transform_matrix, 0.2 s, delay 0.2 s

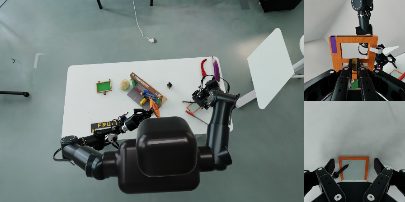R 363 -332 9, -7 10 -99, -83 -56 0, 83. L 267 7 252, 41 -88 24, -64 -47 -62, 11. Camera 9 17 1214, 31 -1 -95, -7 -100 -1
right matrix: 0.559 -0.826 -0.074 0.363 -0.819 -0.564 0.105 -0.332 -0.128 0.002 -0.992 0.009; gripper: 0.083
left matrix: -0.651 -0.637 0.414 0.267 -0.104 -0.465 -0.879 0.007 0.752 -0.615 0.236 0.252; gripper: 0.011

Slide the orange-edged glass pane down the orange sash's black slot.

right matrix: 0.560 -0.825 -0.076 0.364 -0.818 -0.565 0.112 -0.331 -0.135 -0.001 -0.991 0.008; gripper: 0.021
left matrix: -0.650 -0.637 0.414 0.267 -0.103 -0.466 -0.879 0.008 0.753 -0.614 0.237 0.252; gripper: 0.000
